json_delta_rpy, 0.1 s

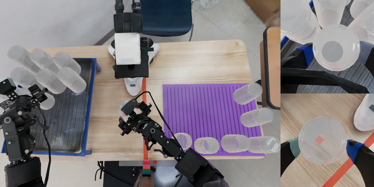R 289 77 103, 50 51 -70, 71 -70 0, 67. L 331 430 245, 58 38 -72, 55 -84 0, 60. Camera 141 -13 868, 29 4 -96, 0 -100 -5

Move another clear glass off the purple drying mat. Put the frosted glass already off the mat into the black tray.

{"right": {"grip": 0.50}, "left": {"position": {"x": 0.0, "y": -0.2, "z": -0.9}, "grip": 0.46}}
